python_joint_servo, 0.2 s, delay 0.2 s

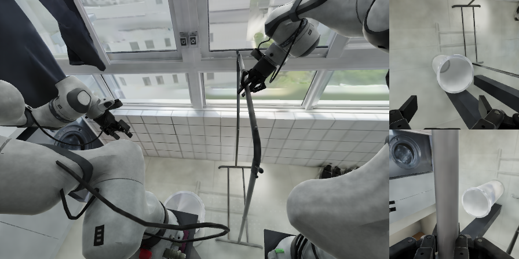R joints -24 30 36 -102 24 114 -12, 580 -16 1303, -25 59 -77, 5 -79 -62, 23. L joints -67 -42 115 -130 32 127 24, 350 531 1164, 0 -34 -94, 0 -94 34, 88. Camera -107 0 1809, 64 22 -74, 22 -97 -10
right.servo_j([-0.425, 0.523, 0.620, -1.773, 0.414, 1.995, -0.210])
right.gripper.move(0.023)
left.servo_j([-1.161, -0.733, 1.999, -2.263, 0.560, 2.225, 0.420])
left.gripper.move(0.088)

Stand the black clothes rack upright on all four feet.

right.servo_j([-0.488, 0.494, 0.575, -1.790, 0.384, 1.962, -0.305])
right.gripper.move(0.000)
